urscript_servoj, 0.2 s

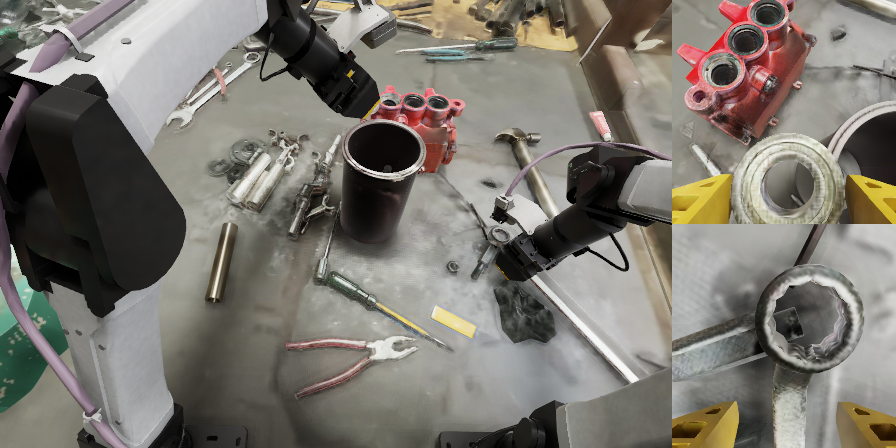R joints -19 101 57 -40 -7 -52, 300 -311 24, 13 9 -99, 56 -83 0, 49. L joints -18 120 122 -59 30 33, 464 -11 239, 29 -61 -74, -88 -48 5, 54. Camera 33 21 546, 54 -1 -84, 2 -100 2
servoj([-0.3388, 1.7706, 0.9898, -0.7041, -0.1203, -0.9148]) # right
rq_move(122) # right
servoj([-0.3224, 2.1026, 2.1259, -1.0282, 0.5167, 0.5823]) # left
rq_move(109) # left

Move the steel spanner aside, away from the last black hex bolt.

servoj([-0.3390, 1.7870, 1.0107, -0.7139, -0.1276, -0.9080]) # right
rq_move(121) # right
servoj([-0.3845, 1.9214, 1.8937, -0.9078, 0.4549, 0.5058]) # left
rq_move(219) # left
